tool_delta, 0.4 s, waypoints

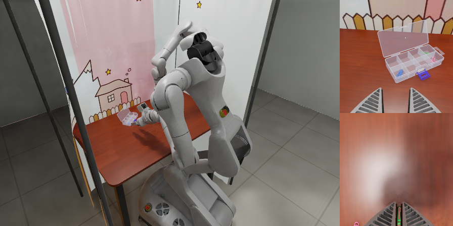R -66 882 1265, 0 100 0, 62 0 -79, 5. L -234 855 1135, -57 62 55, 70 0 72, 37. Base. Camera 923, 0 56 83, 100 0 0

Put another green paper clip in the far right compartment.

R420393484504497507495 L500500500500500500501
